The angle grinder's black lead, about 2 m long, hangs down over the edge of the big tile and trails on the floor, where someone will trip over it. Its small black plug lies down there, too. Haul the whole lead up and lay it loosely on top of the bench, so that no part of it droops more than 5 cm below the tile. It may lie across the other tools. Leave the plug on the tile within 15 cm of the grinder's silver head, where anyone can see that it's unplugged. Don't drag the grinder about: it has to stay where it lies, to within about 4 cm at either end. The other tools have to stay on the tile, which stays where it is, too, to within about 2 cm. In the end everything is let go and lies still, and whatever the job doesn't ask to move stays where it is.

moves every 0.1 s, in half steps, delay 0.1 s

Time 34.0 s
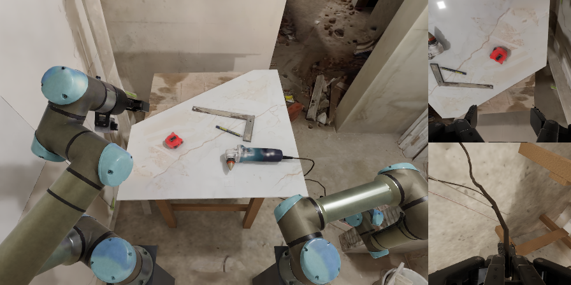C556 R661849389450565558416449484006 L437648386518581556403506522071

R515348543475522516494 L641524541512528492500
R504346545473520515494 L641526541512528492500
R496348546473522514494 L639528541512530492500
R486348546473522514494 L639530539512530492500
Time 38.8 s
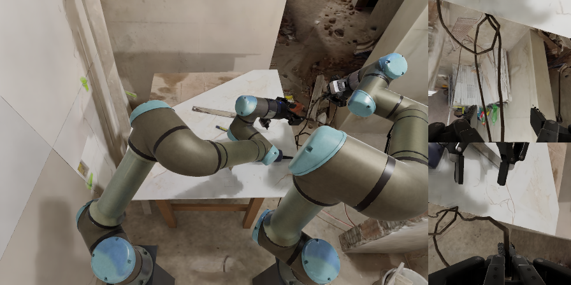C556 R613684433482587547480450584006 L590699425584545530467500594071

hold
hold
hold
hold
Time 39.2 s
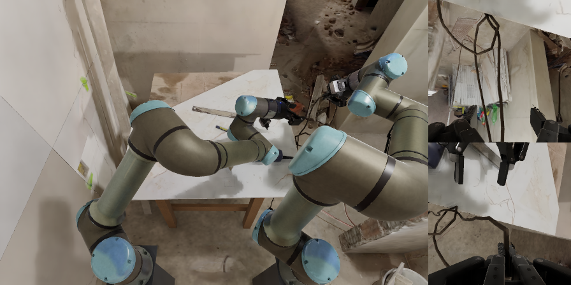C556 R613684433482587547480450584006 L590700425584545530467500594071

hold
hold
hold
hold
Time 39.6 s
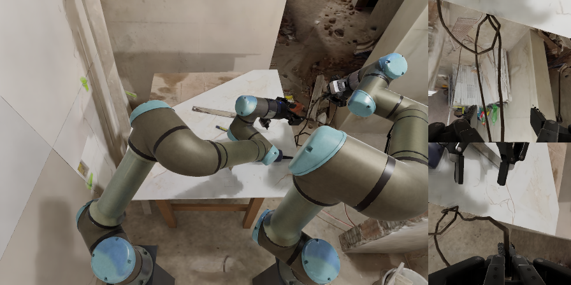C556 R613684433482587547480450584006 L590700425584545530467500594071

hold
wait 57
R502500500501490496494
R502500500504480491494
R506498499510452475494
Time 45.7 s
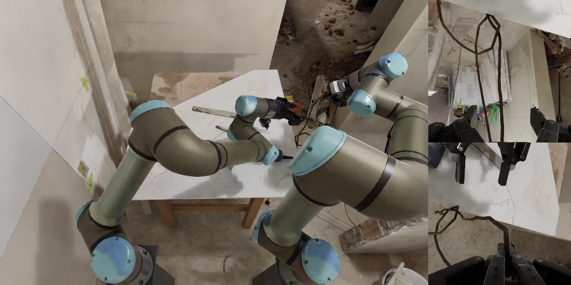C556 R613684433482587546476450583006 L590700425584545530467500594071

R511500498515434464494
R515500495519410451494
R515498495520400445494
R516498493523390441494
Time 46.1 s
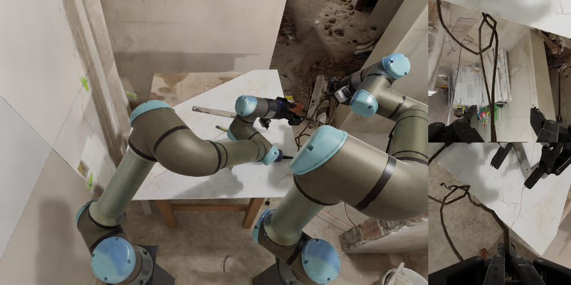C556 R615684433482587547432455557006 L590700425584545530467500594071

R513498494523390441494
R513496494522392443494
R511498494522392443494
R511498494522392443494
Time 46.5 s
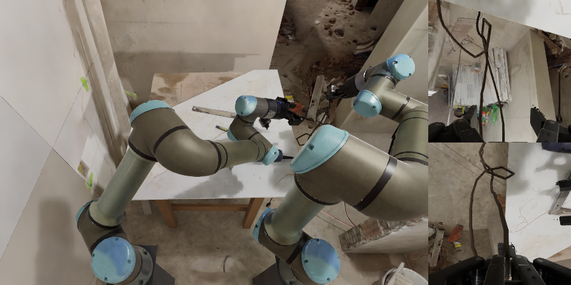C556 R618683431482587546402484491006 L590700425584545530467500594071

R509496495525392441494
R507496495523392441494
R505496495523392441494
R503498494522392443494
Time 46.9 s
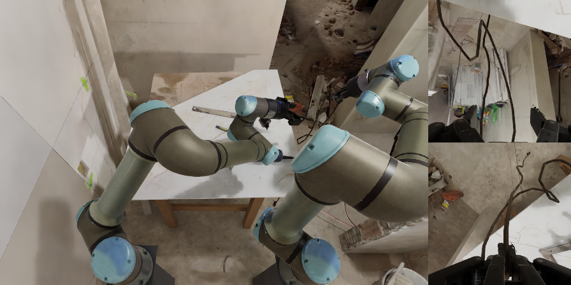C556 R619683431482587547433524430006 L590700425584545530467500594071

R503498494522392443494
R499498494522392443494
R497498495523392441494
R495496495523392441494
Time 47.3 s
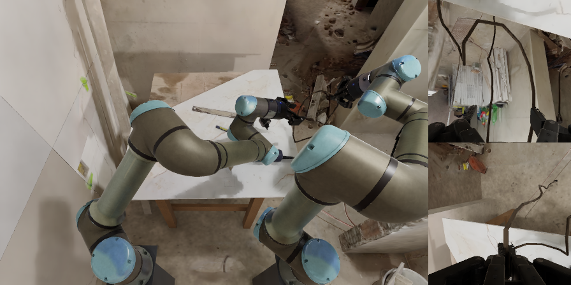C556 R620682430482587546505548412006 L590700425584545530467500594071

R493500495522392443494
R491500494522390443494
R489500494522390443494
R487498494523392441494
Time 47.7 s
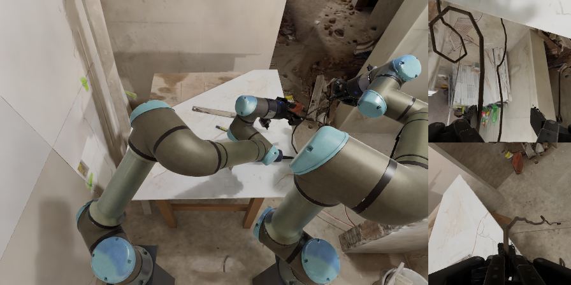C556 R619682429482587546575543449006 L590700425584545530467500594071

R485498493523392441494
R485498495523392441494
R485498495522392443494
R483500495522394443494
